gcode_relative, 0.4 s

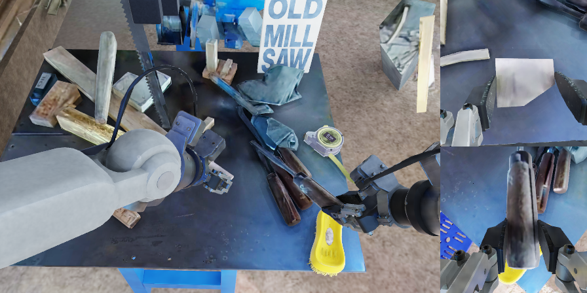R 471 -99 146, 43 38 -81, 66 -75 0, 31. L 586 102 51, 45 -29 -85, -56 -83 -1, 57. Camera 177 88 710, 59 1 -81, 1 -100 0

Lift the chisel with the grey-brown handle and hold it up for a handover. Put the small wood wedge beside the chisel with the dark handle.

T1 G91 G1 X-1.0 Y-2.8 Z1.0 A0.0 B-0.1 C0.7 S0.0
T2 G91 G1 X-47.3 Y1.2 Z-0.7 A-0.2 B0.0 C-8.4 S16.4
